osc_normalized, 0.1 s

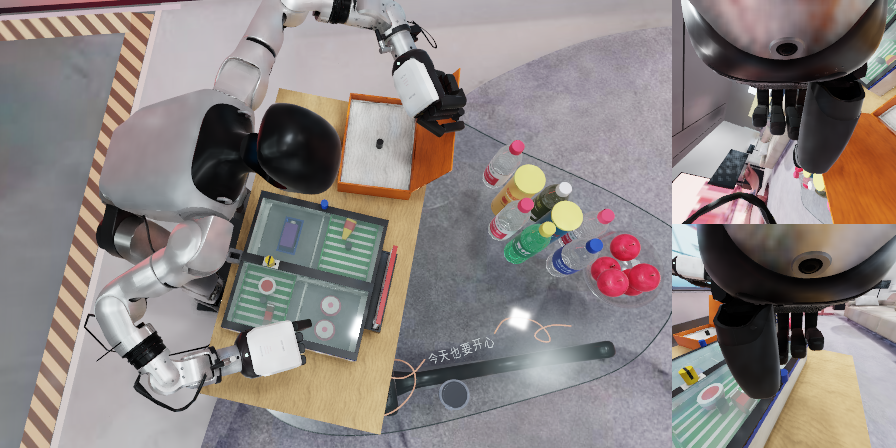R 125 -232 278, 2 25 -97, 88 45 13, 35, tips 6 87 208, -10 172 200, -14 78 131, -32 79 122, -52 87 116. L 397 238 424, 64 12 -76, -9 99 8, 33, tips -57 -94 195, -71 -173 185, -50 -79 119, -66 -79 108, -83 -83 96. Camera 234 -315 1457, -4 27 -96, 99 16 0

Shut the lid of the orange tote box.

[0.000, 0.000, 0.000, 0.000, 0.000, 0.000, 0.30, 0.000, 0.000, 0.000, 0.000, 0.000, 0.000, 0.000, 0.000, 0.000, 0.000, 0.000, 0.000, 0.000, 0.000, 0.000, 0.001, 0.001, -0.011, 0.002, 0.004, 0.000, 0.38, 0.000, 0.000, 0.000, 0.000, 0.000, 0.000, 0.000, 0.000, 0.000, 0.000, 0.000, 0.000, 0.000, 0.000, 0.000]
